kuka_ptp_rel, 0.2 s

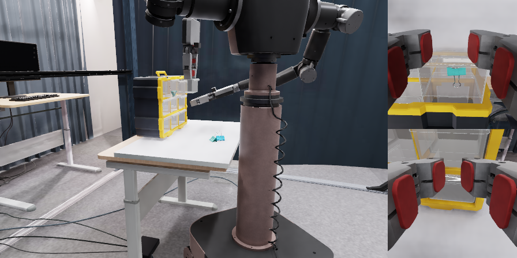R joints -69 88 -145 50 -38 13 -126, 606 17 151, 54 77 -34, 81 -58 -2, 26. L joints -35 105 13 -53 -127 94 68, 375 136 312, 5 1 -100, -71 70 -3, 51. Camera -808 679 355, 88 -42 -23, -43 -90 0

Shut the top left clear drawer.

R: PTP_REL {A1 -0.05, A2 0.14, A3 0.43, A4 -0.16, A5 -1.04, A6 0.19, A7 0.59}
R: GRIP(25.7)
L: PTP_REL {A1 0.28, A2 -0.40, A3 0.15, A4 -1.78, A5 0.19, A6 -1.09, A7 -0.99}
L: GRIP(50.9)
